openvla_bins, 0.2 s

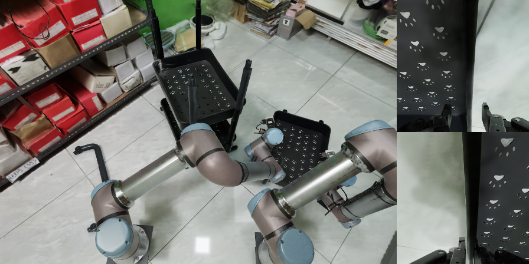R 717 180 1240, 27 -6 96, -91 -34 23, 11. L 433 9 1313, 26 -5 96, -91 -34 23, 44. Camera 1209, 0 -55 -83

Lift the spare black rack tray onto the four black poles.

128 128 128 128 128 128 0 127 129 135 130 127 126 128
